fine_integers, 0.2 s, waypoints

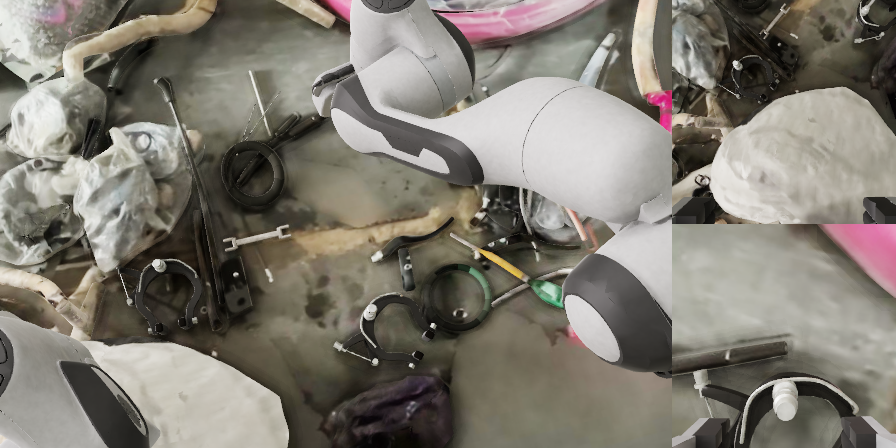R 703 -107 71, -3 -1 -100, 1 -100 1, 59. L 429 367 314, 0 0 -100, -87 -50 0, 77. Camera 284 145 1176, 23 -10 -97, -40 -92 0
70317,-10687,7125,31361,158,-410,5862,42947,36662,31351,27193,-15695,82,7724

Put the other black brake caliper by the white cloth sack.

71472,-10532,4925,31374,178,-90,6020,43002,36681,31343,27197,-15719,41,7798
